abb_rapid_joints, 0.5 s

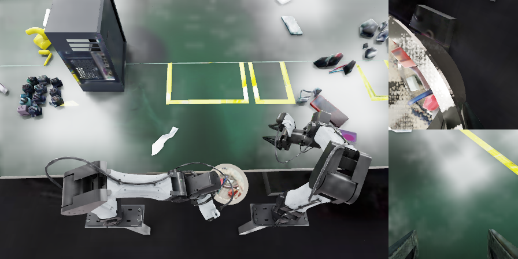R joints -25 90 47 -38 -59 -79, 302 -290 98, 43 75 -50, 86 -50 -1, 59. L joints -80 90 49 -16 -4 79, 79 -55 60, 17 -52 -84, -33 77 -54, 13. Camera -124 27 939, 46 -2 -89, -1 -100 1
T_ROB_R: MoveAbsJ [-24.6,90.1,47.3,-38.5,-59.5,-79.2], vmax, fine, tool0;
T_ROB_R: g_MoveTo 59.3;
T_ROB_L: MoveAbsJ [-79.6,89.6,48.8,-16.4,-4.3,79.3], vmax, fine, tool0;
T_ROB_L: g_MoveTo 12.5;

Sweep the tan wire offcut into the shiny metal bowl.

T_ROB_R: MoveAbsJ [-24.6,90.1,47.3,-38.5,-59.3,-79.2], vmax, fine, tool0;
T_ROB_R: g_MoveTo 60.2;
T_ROB_L: MoveAbsJ [-59.0,98.8,61.6,-18.3,3.0,90.8], vmax, fine, tool0;
T_ROB_L: g_MoveTo 0.0;
